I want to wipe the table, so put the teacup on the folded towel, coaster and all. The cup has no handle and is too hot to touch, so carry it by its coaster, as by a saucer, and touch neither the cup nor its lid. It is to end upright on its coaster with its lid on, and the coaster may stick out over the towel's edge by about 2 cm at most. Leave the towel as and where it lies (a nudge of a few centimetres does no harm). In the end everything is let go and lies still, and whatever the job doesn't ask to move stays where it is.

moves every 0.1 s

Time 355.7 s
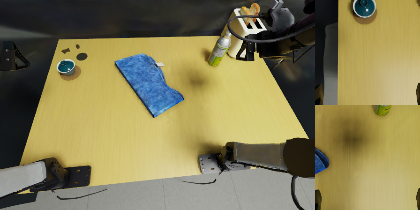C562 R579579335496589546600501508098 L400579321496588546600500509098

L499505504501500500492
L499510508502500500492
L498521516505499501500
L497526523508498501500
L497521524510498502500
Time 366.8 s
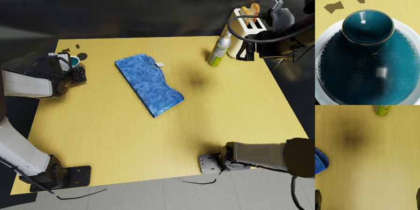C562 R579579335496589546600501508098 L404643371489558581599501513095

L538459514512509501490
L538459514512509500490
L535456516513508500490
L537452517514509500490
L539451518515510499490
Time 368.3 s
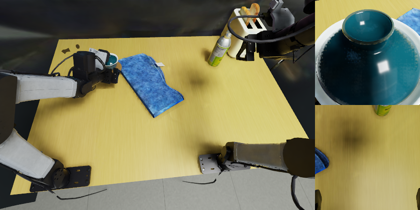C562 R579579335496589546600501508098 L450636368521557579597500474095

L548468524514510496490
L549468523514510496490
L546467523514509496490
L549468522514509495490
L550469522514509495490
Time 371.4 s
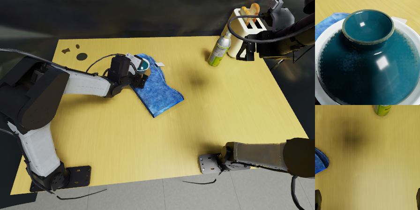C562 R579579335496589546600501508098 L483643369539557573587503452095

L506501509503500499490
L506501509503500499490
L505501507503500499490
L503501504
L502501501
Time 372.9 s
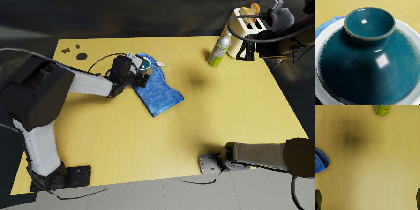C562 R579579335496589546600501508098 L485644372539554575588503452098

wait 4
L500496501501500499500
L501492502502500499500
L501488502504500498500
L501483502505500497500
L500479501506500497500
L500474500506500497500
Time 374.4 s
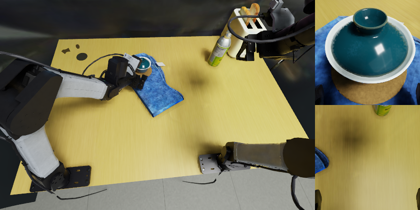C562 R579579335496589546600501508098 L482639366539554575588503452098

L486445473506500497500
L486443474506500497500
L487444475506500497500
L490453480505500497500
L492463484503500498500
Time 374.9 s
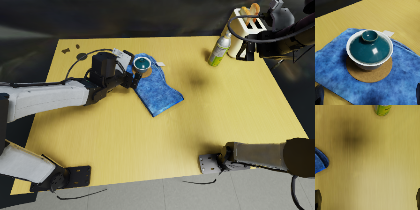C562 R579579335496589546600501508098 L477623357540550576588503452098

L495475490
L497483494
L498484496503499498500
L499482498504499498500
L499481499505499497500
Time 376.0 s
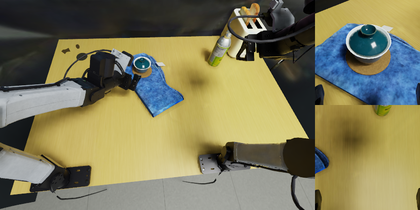C562 R579579335496589546600501508098 L476624354540554575587503451098

L499477501506499497500
L499477501506499497500
L499477502506499497500
L499477502506499497500
L499479501506499497500
L499482501505499497500
L500483501505499497500
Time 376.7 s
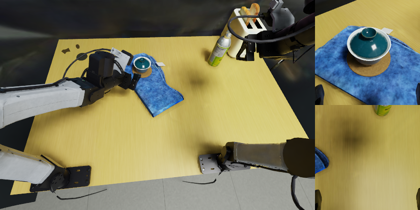C562 R579579335496589546600501508098 L476622354540552575587503452098

L500483501505499497500
L500483501505499497500
L499483502505499497500
L499483502505499497500
L499483501505500497500
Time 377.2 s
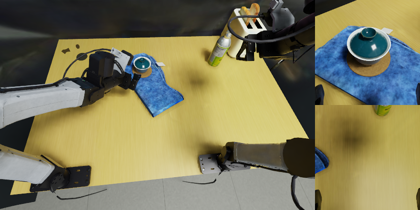C562 R579579335496589546600501508098 L476622354540552575587504452098

L499483501505500497500
L499483502505499497500
L499483502505499497500
L499483502505499497500
L500483502505500497500
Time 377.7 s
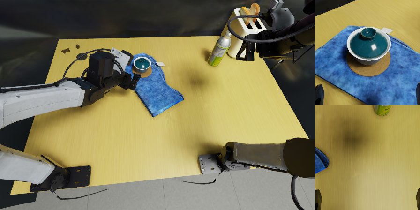C562 R579579335496589546600501508098 L476622354540552575587504452098

L500483502505500497500
L499483502505499497500
L499483502505499497500
L500483502505499497500
L499483502505499497500
L500483502505499497500
L499483502505500497500
done
